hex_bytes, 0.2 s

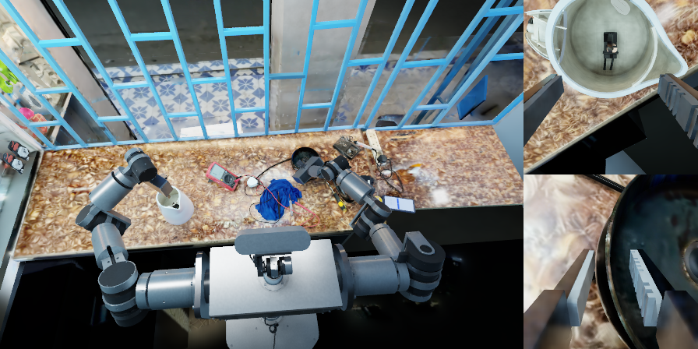R 157 1291 723, -33 78 53, 71 -17 68, 22. L -448 1099 504, 0 100 -1, 84 0 -54, 59. Camera 1332, -2 88 47, 100 2 0

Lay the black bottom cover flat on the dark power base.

8618097848027FF803B4580080080080080080041E
